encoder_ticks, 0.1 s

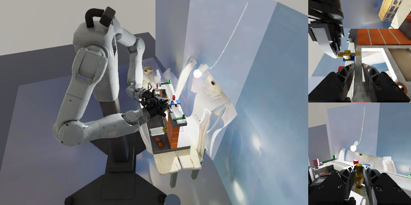R joints -118 -43 67 -117 28 -23 1, 346 -84 299, 78 63 1, 63 -78 -3, 16. L joints 53 -52 21 -99 25 43 50, 339 -41 233, 80 -59 0, 0 0 -100, 18. Camera 272 -894 1058, -1 73 -69, 100 1 0
700,1562,2814,721,2361,1788,2060,16,2652,1454,2291,925,2336,2532,2612,18

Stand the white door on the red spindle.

701,1561,2813,722,2360,1788,2061,29,2652,1455,2290,924,2336,2531,2610,31
